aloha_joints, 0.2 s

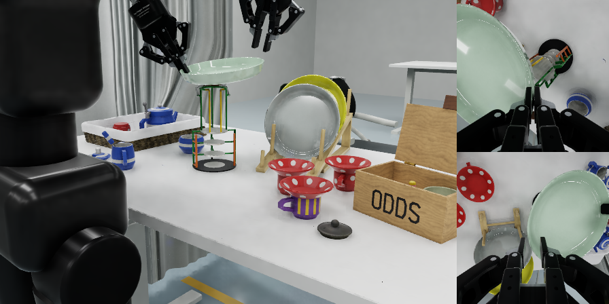R joints 116 -15 -48 66 -14 50 0, 419 -98 285, 6 30 -95, -22 93 28, 22. L joints -112 29 37 -110 -18 11 11, 359 70 230, 32 -38 -87, -41 77 -49, 6. Camera -315 -654 304, 73 64 -26, 66 -75 0
[-1.951, 0.498, 0.652, -1.919, -0.320, 0.187, 0.194, 0.07, 2.026, -0.265, -0.841, 1.146, -0.243, 0.866, 0.004, 0.26]

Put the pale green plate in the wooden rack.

[-1.951, 0.498, 0.652, -1.919, -0.320, 0.186, 0.194, 0.00, 1.979, -0.278, -0.833, 1.161, -0.290, 0.813, 0.052, 0.27]
